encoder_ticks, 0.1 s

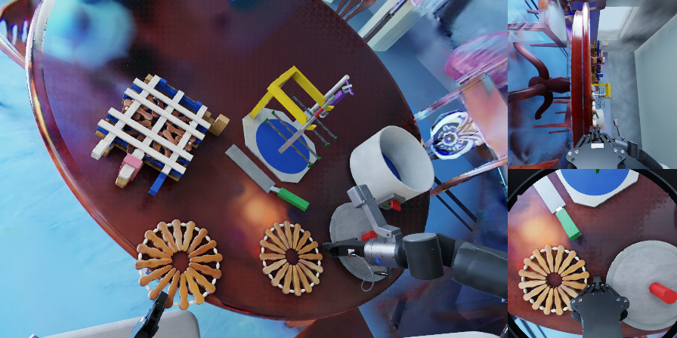R joints 22 98 -75 -115 91 18 -14, 258 -412 12, 31 3 -95, 10 -99 0, 0. L joints 14 34 69 -83 -114 -26 -50, 208 3 3, 78 -62 0, 0 0 100, 6. Camera 136 197 697, 38 -51 -77, -22 -86 46
2304,3167,1189,739,3088,2256,1883,0,2209,2435,2837,1102,750,1755,1476,6

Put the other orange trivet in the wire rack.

2302,3160,1188,744,3085,2255,1881,0,2209,2435,2837,1102,750,1755,1476,0
